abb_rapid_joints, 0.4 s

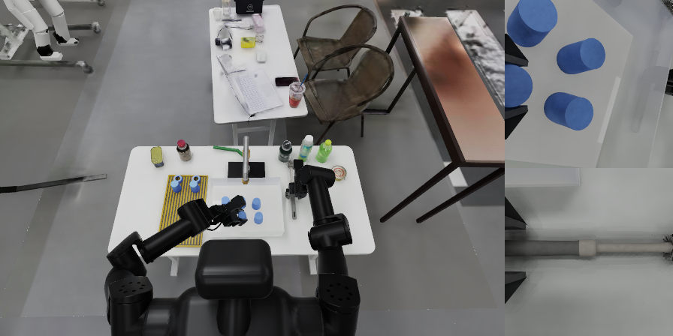R joints -49 -13 21 -42 -46 77 -20, 535 -251 24, 13 0 -99, -2 -100 -1, 43. L joints -33 31 -63 -96 26 44 -19, 424 -3 44, 24 -60 -77, -93 -37 0, 40. Camera -7 -29 1252, 49 -1 -87, -1 -100 1
T_ROB_R: MoveAbsJ [-48.5,-13.5,20.7,-41.8,-45.6,77.4,-20.4], vmax, fine, tool0;
T_ROB_R: g_MoveTo 43.1;
T_ROB_L: MoveAbsJ [-32.7,31.2,-62.6,-95.8,26.2,43.6,-19.0], vmax, fine, tool0;
T_ROB_L: g_MoveTo 39.8;

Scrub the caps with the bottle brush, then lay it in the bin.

T_ROB_R: MoveAbsJ [-50.7,-12.8,23.6,-36.6,-43.9,74.7,-17.0], vmax, fine, tool0;
T_ROB_R: g_MoveTo 19.3;
T_ROB_L: MoveAbsJ [-31.4,33.5,-58.4,-99.0,31.8,45.0,-19.4], vmax, fine, tool0;
T_ROB_L: g_MoveTo 22.2;
